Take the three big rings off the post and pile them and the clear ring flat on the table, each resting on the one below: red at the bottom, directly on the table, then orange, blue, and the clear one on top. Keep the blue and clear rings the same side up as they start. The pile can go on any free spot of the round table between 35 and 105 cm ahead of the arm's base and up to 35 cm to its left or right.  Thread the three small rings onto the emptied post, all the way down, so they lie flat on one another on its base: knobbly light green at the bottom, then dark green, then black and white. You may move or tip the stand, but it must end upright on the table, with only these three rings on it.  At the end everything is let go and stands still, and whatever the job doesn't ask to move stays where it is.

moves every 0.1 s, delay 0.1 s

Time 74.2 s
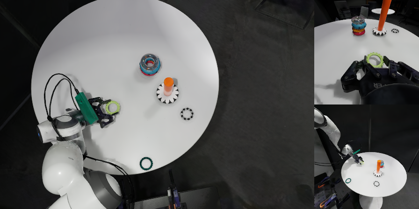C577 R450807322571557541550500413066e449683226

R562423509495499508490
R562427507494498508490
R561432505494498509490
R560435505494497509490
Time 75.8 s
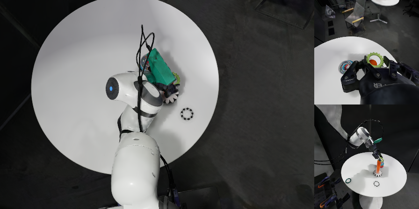C577 R513770339559574532550498413066e483660218

R496499505500499504490
R496500504500499504490
R498500503
hold
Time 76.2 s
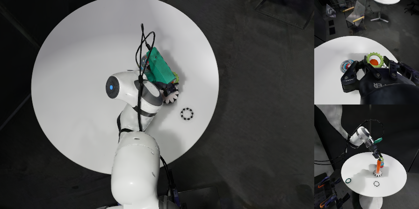C577 R512769340557575533551499414066e483660218

hold
hold
hold
hold
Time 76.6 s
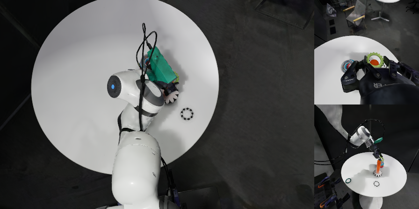C577 R512769341556576533551500414066e483660218

hold
R499505499
R499510498
R497512497
R496513496
R495511495
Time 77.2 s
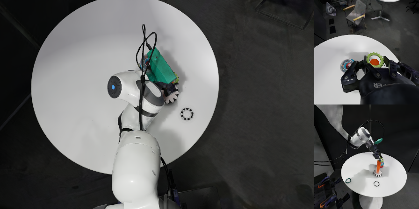C577 R512772340556576533551499414066e483661219

R493509495
R492508494
R492508493
R495509494
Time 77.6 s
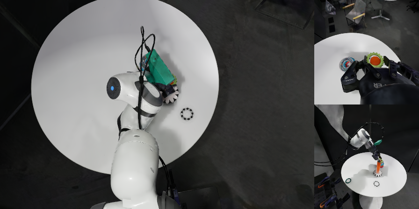C577 R510775340555577532551499414066e482662220

R497510495
R500511497504501496490
R501512498506501493490
R502514499508500489490
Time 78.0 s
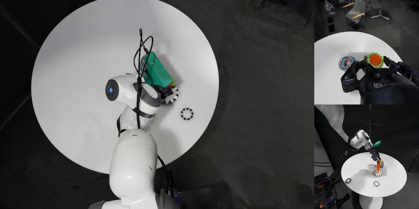C577 R509778339557575533551499414066e481663222

R501516499509500487490
R501518499509500486490
R502518499509501486490
R503520499508501488490
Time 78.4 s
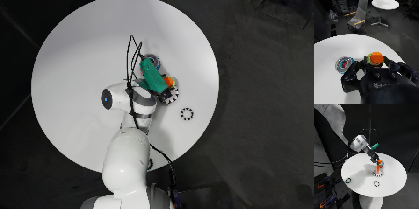C577 R509785338565566538551499414066e476667225

R503521501508501489490
R504527503507501492490
R504534505505501494490
R503531506504500496490
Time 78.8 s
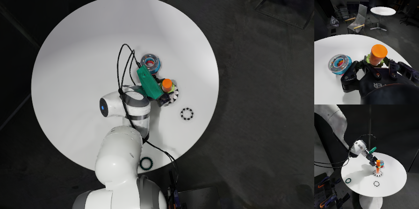C577 R509793337569561539551498414066e472671228

R503531508504500496490
R502528508504499497490
R500525508504499498490
R500520508504499498490
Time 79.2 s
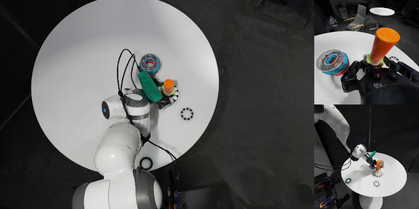C577 R510803337570560539550497413066e470678233

R499516508504499499490
R499513508504499499490
R498511507504498499490
R498509507504498499490
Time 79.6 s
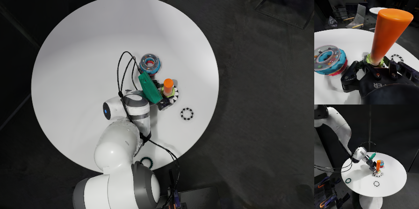C577 R510809337571559538549497413066e469683235

R498508506504498499490
R499504506503499499490
R499504506503499499490
R499505506503499500490
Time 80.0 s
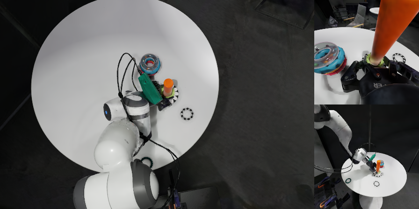C577 R510812337571559539550497413066e469685237

R499505506503499500490
R499504505503499500490
R499502505503499500490
R499500505503499500490
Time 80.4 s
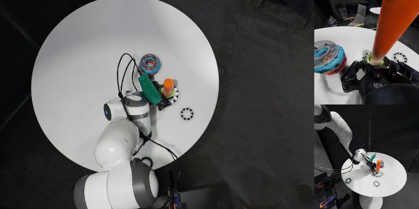C577 R510814337571559539550497413066e468686237

R499498505504499500490
R499498505504499500490
R499498504503499500490
R500499502
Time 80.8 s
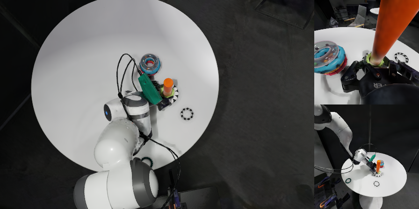C577 R510814338571558540550499413066e468686238

hold
hold
hold
hold
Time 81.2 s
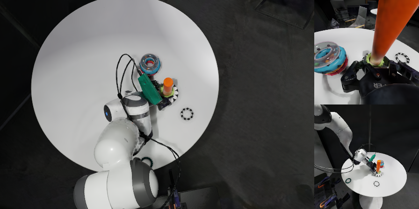C577 R510814339571557541550500414066e468686238

R500500500500500500514
R500500500500500500513
R500500500500500500513
R500500500500500500508
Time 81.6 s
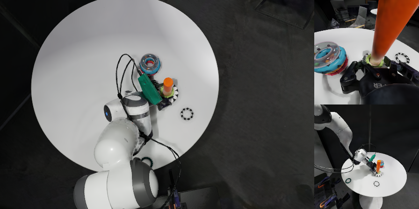C577 R510814339571557541551500414075e468686238

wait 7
R490492493
R479484487
R463478467
R451472447
